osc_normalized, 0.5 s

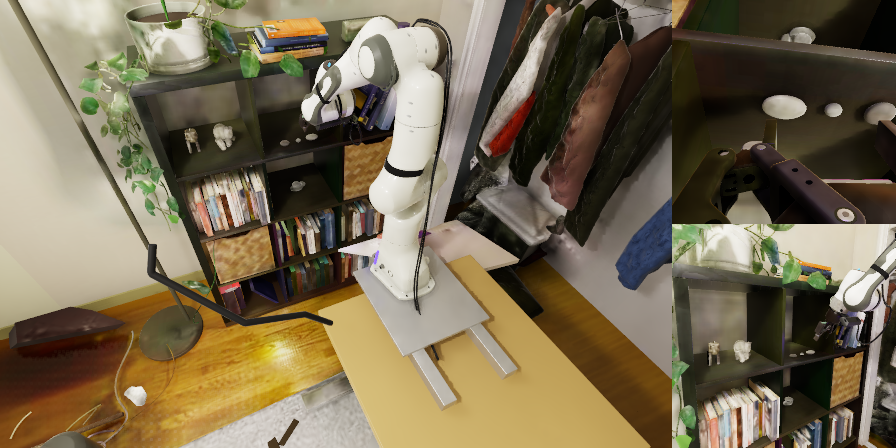R 610 55 460, 50 5 -86, -10 100 0, 73. Camera -646 505 1211, 65 -29 -70, -40 -92 0

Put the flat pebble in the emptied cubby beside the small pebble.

done
